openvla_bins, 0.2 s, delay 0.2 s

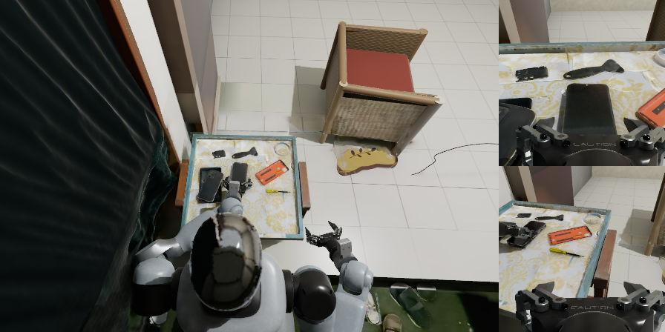R 277 240 1200, -22 -40 89, 97 -21 15, 101. L -53 55 1476, 7 -43 90, 100 8 -4, 100. Camera 1332, 0 -49 -87

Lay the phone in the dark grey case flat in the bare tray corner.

128 128 128 128 128 128 255 116 127 111 131 128 128 255
